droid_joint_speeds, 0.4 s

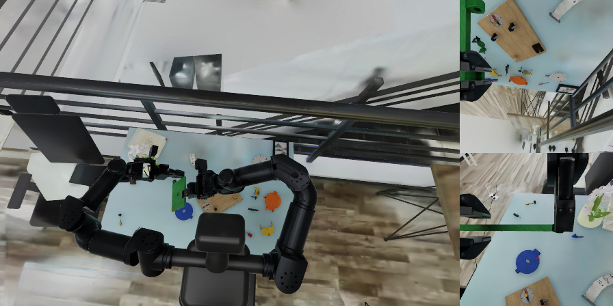R joints -113 -13 111 -117 166 3 -33, 249 176 396, -13 55 -82, 11 -82 -57, 26. L joints -48 80 -58 -97 158 64 18, 360 232 351, 10 -81 -58, 13 -56 82, 12. Camera 72 -22 1427, 37 1 -93, 8 -100 2

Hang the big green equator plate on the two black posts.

[0.05, 0.13, 0.05, 0.05, 0.03, -0.07, 0.07, 1.00, 0.00, 0.00, 0.00, 0.00, 0.00, 0.00, 0.00, 1.00]
